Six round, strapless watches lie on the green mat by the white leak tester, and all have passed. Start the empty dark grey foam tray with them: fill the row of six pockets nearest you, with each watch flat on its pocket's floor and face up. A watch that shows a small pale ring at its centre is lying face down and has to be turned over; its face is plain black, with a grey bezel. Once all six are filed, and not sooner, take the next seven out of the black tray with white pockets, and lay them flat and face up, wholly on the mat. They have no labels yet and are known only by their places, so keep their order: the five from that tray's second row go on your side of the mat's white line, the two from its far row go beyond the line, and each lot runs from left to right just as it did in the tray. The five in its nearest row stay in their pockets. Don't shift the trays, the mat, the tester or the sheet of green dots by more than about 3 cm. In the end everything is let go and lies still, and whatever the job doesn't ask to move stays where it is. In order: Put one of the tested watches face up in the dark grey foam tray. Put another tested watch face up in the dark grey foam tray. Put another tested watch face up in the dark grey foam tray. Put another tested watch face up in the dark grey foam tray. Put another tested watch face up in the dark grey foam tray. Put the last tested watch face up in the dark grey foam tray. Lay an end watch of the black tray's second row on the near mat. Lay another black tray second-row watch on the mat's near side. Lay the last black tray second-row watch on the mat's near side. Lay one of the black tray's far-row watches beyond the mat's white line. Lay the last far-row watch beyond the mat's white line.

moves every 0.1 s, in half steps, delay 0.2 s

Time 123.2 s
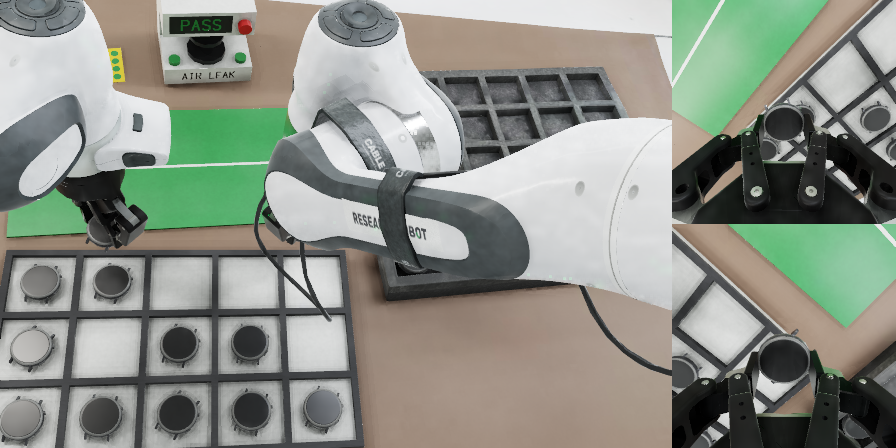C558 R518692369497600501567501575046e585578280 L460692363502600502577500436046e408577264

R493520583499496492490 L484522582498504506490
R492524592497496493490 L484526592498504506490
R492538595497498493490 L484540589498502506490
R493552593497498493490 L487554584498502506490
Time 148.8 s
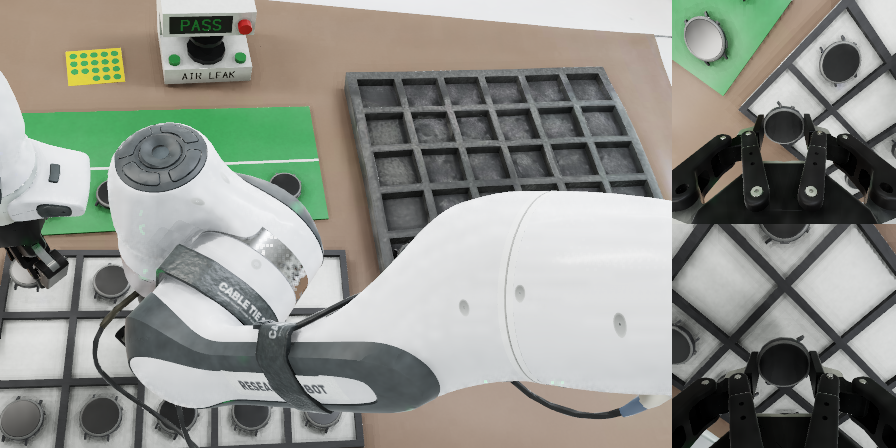C558 R484698331500600500565500576046e576579276 L440699349499600502576502435046e404574251

L506496499
L504500498
hold
hold
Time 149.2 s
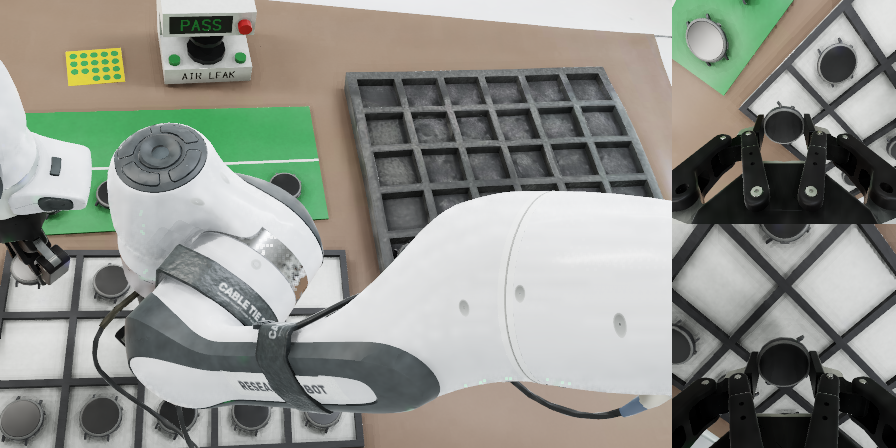C558 R484698331500600500565500576046e576579276 L441698349499600501577501436046e404574251

hold
hold
hold
hold
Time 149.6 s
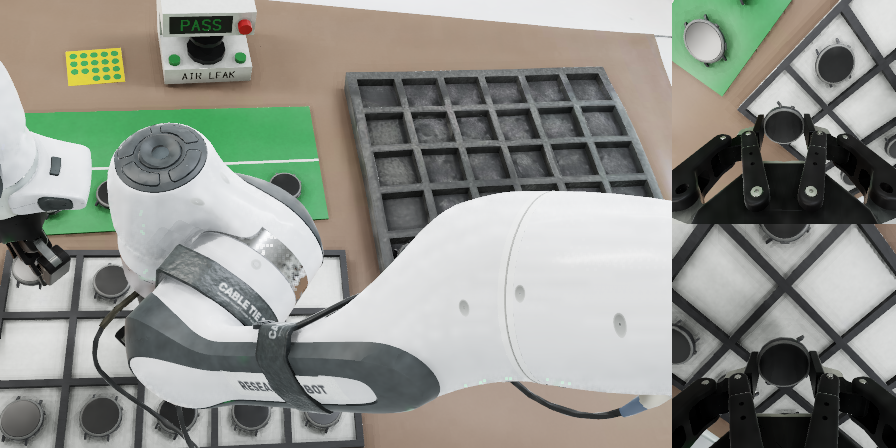C558 R484698331500600500565500576046e576579276 L441698349500600501576500435046e404574251

hold
hold
hold
R498486506 L499486504
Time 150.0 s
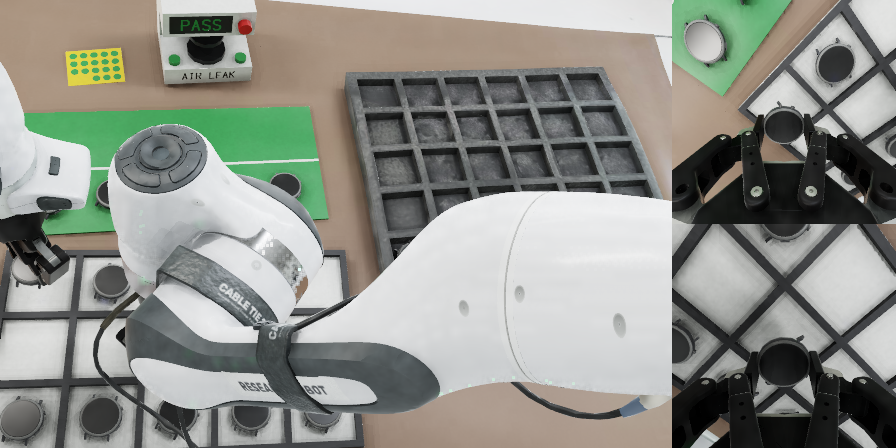C558 R485699330500600500565500576046e576579276 L441698349500600501576500435046e404574251

R496470512 L498472510
R494456537 L495458538
R489444561 L492448563
R489450561 L493458561
R485462573 L490472576
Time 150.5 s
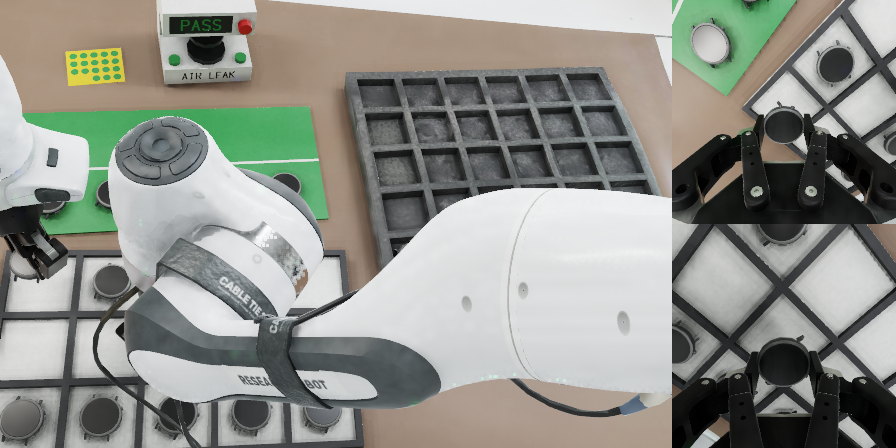C558 R484696333500600500565500576046e577579276 L440693352501600501576500435046e404574251

R483478583 L488490590
R476488596 L485502604
R473500608 L483514618
R471510614 L481522624497502505490
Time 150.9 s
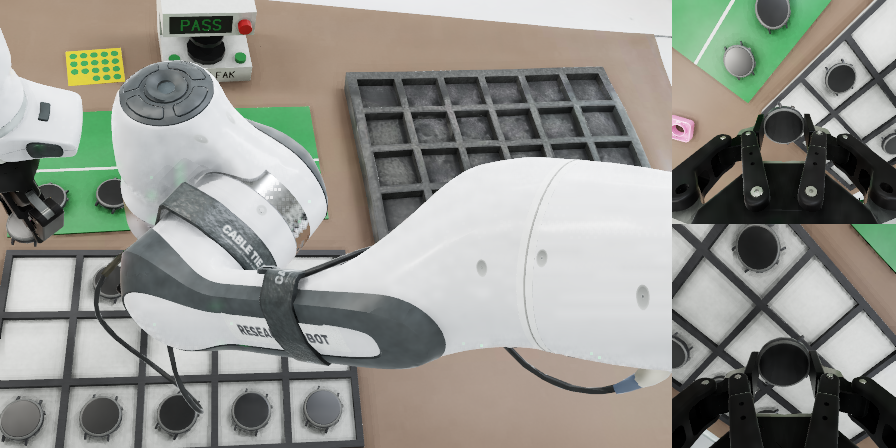C558 R484689343499600500566501575046e576581280 L439687360502600502576500436046e404575255

R473514618 L479526627497502508490
R473520618 L479530627497502508490
R475522619503498495490 L480532625497502508490
R475524619503498495490 L480534625498502506490
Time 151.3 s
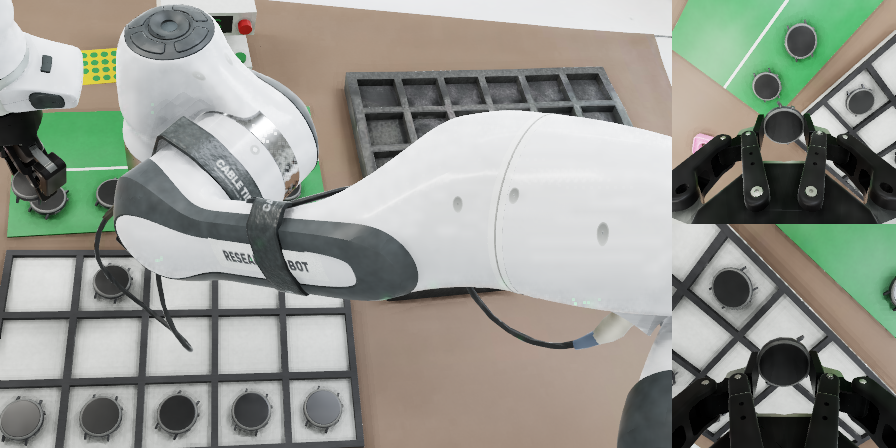C558 R481690357498600499566503575046e573586288 L438687375503600502576499436046e405577267

R474532616503498495490 L479542624498502506490
R475538615503500495490 L478548622498502506490
R478544612505500493490 L476552618500502507490
R479556603505498493490 L479566610500500507490
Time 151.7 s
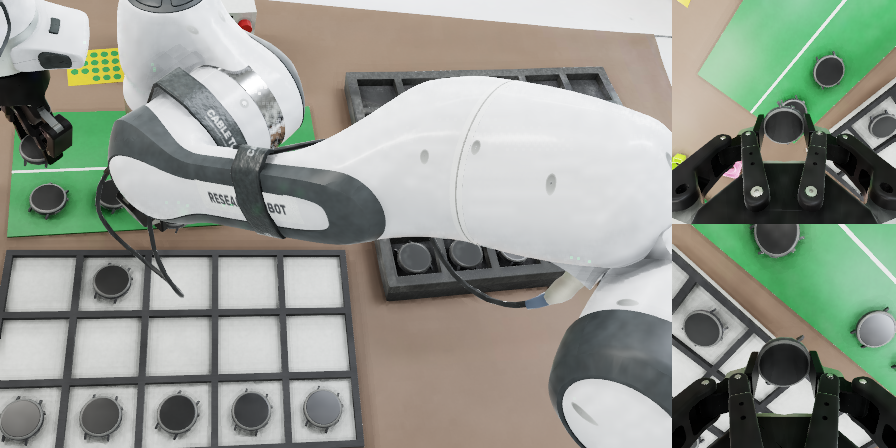C558 R479693371497600498566503575046e568593297 L436691390503600501576499435046e406582280

R480568594505498493490 L479578603500500507490
R485556570505498493490 L482566578498502506490
R489556551505498493490 L486566558498502506490
R493552534505498493490 L487564542501502506490
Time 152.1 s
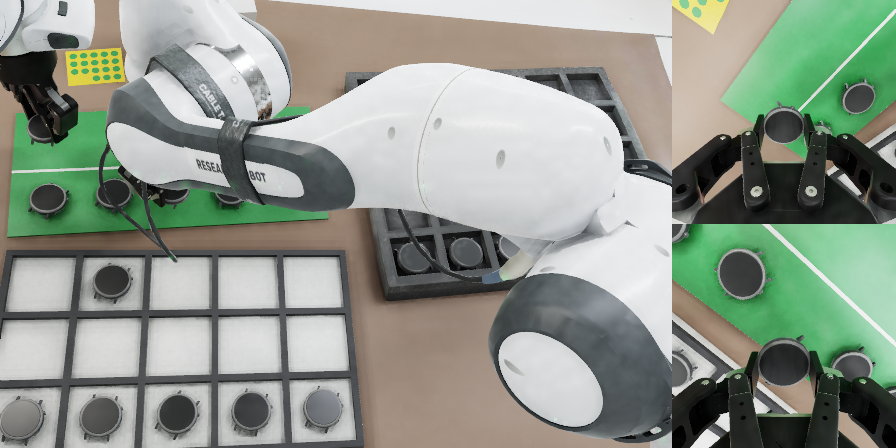C558 R477701382497600498566503575046e564602304 L435698401502600501576499435046e406588291

R494544525506498495490 L487558532503500507490
R496540524507498493490 L486552530504500505490
R494528525509498494490 L486540527504500505490
R494518525511498495490 L487530525504500505490
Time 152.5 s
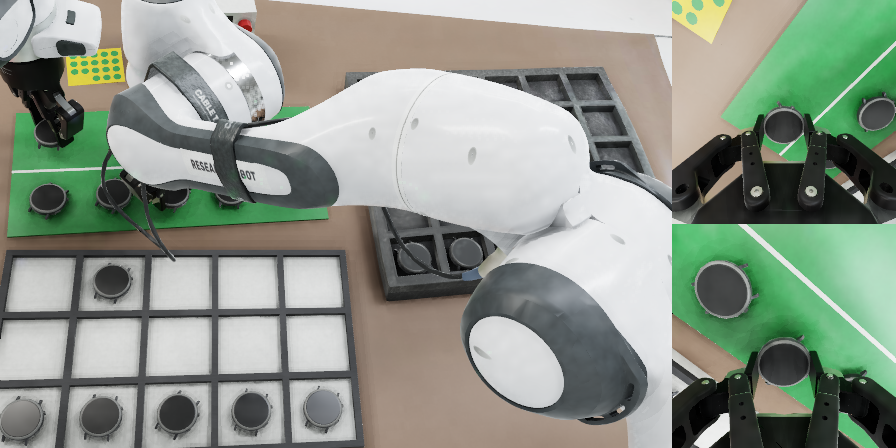C558 R477707383498600496566504575046e563606307 L435705403502600499576498435046e407592296

R492512526510498497490 L487522525504500505490
R492508526510498497490 L487518525504500505490
R493508524510498497490 L491516523
R493508524510498497490 L496514517
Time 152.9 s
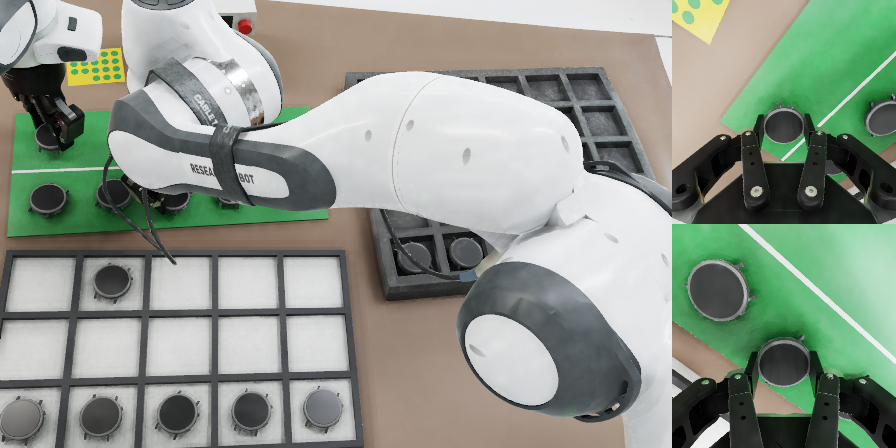C558 R477709383498600496566504575046e562607308 L434707404501600500575499434046e407593298

R493510520508498496514 L500508510502498501515
R494508513505500496514 L504502505502498501515
R494506508504502498514 L506496499500498500515
R498500503501502498510 L505494496500498500509
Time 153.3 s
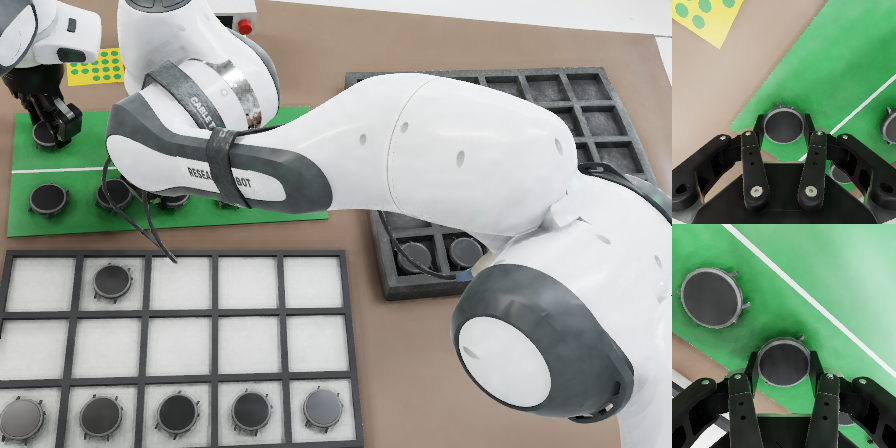C558 R476709386500600500565500576049e561608308 L432709407500600501575501434051e407595299

R502482501 L501480496
R503466500 L497468493
R521446495 L502446480
R541430487 L508426461
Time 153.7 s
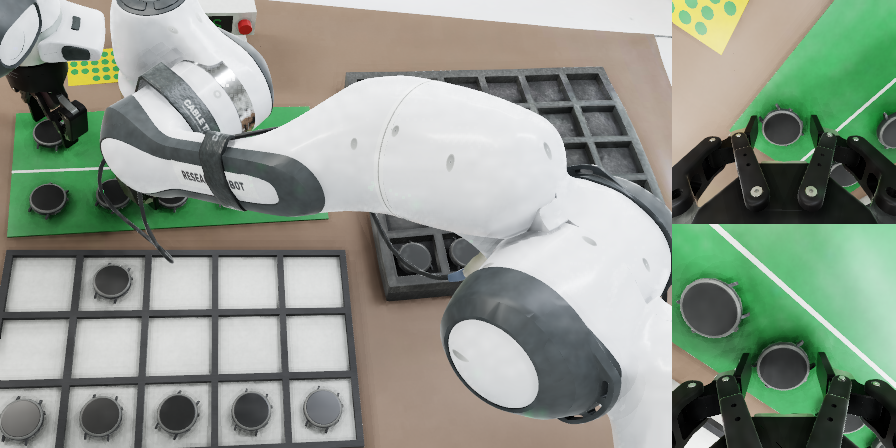C558 R475709387499600501565500576060e561609308 L434708408500600502576501435060e407595299

R569426478497502498528 L517420434
R591426471497502498528 L524422414
R604434460494500498527 L524434400
R615446449492498497515 L525450388
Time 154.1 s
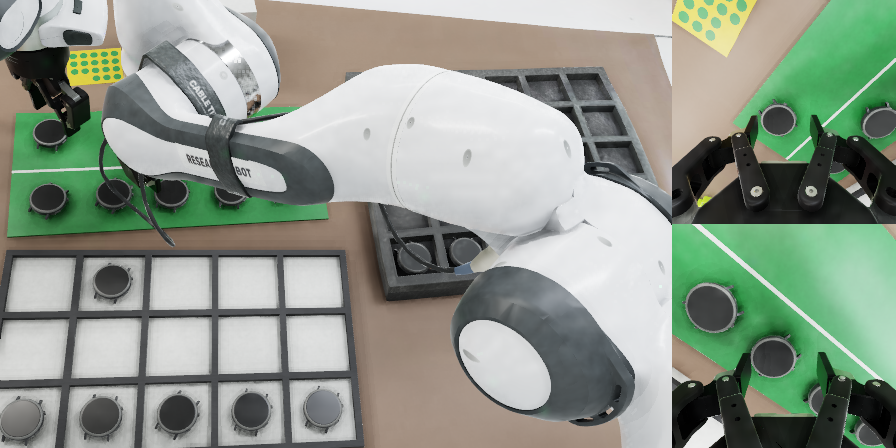C558 R478700390499600504566498575072e563605306 L437699405500600502576501435060e407591295

R616454442491496499500 L525460381
R616460440492496501500 L528468378
R614464439492496501500 L530474374
R613466440493498503500 L531478375
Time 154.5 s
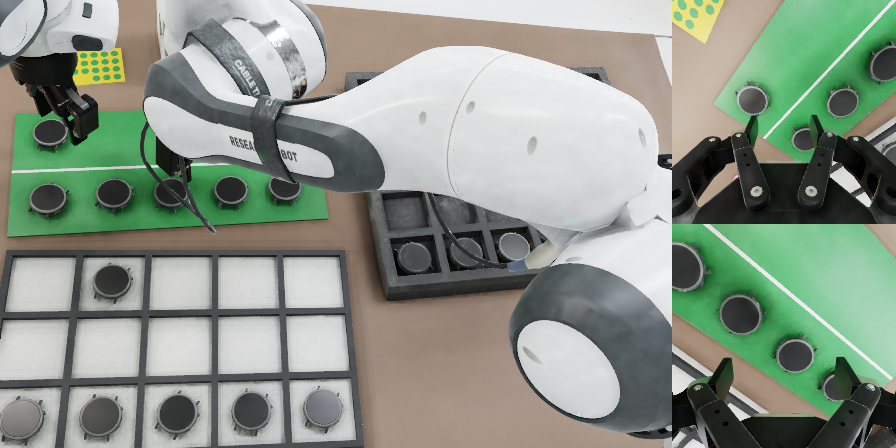C558 R492693389502600503567497575087e570596302 L442692394499600502576502435060e407585286

R611468439495498504500 L533482377
R610470441494498505500 L535490378
R613472440494498505500 L536496379
R614474443497498505500 L535500380499498494500
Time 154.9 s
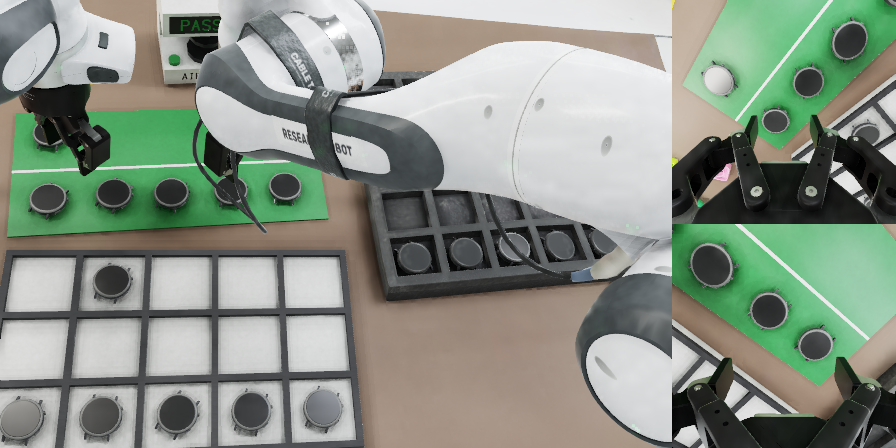C558 R506688387502600502567497575087e578588296 L447690381497600501575503434060e408581277

R614476443 L531508390499498494500
R614478443 L527514399500496493500
R609480442 L522518410500496493500
R583486448 L512514428499496494500
